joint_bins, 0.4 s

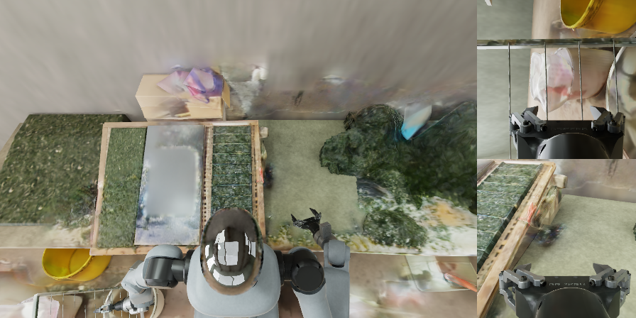R joints -119 72 71 136 20 -32 -38, 312 -329 170, 80 25 -55, 30 -95 1, 102. L joints 70 -55 83 -24 -127 -10 -52, -119 757 -252, -17 90 -40, 12 -38 -92, 88. Camera -111 -11 1305, 54 0 -84, 0 -100 0

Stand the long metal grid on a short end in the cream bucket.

128 128 128 128 128 128 128 255 110 151 135 60 138 109 91 221
